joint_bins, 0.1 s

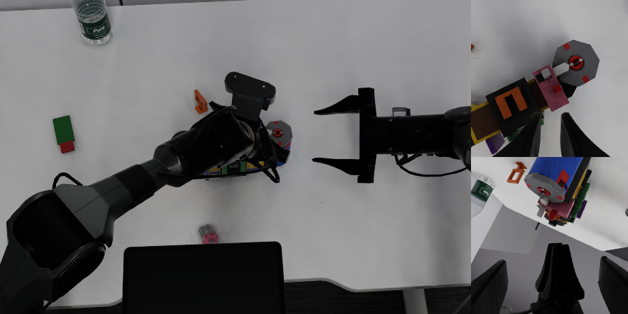R joints -5 98 -49 75 65 23, 327 -148 160, 27 85 -46, -90 5 -44, 68. L joints -51 110 -85 16 45 -35, 334 -33 137, 42 -20 -89, -42 -91 0, 14. Camera -193 17 1144, 45 -2 -89, -5 -100 0

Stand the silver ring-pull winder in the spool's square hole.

128 128 128 128 128 128 177 129 128 130 122 133 121 49
